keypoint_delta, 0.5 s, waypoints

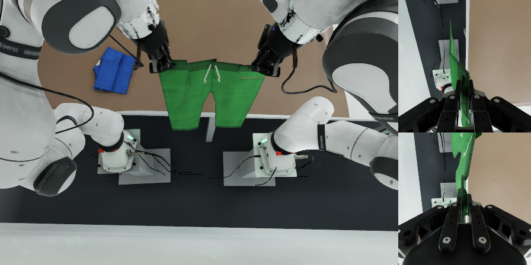R 158 517 328, -20 98 8, 2 -8 100, 13. L -76 519 335, 20 98 7, 2 -8 100, 13. Camera 1055, 1 96 27, 100 -1 0

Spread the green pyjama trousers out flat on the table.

R502502499499498513498500488 L499502498500500489501498515
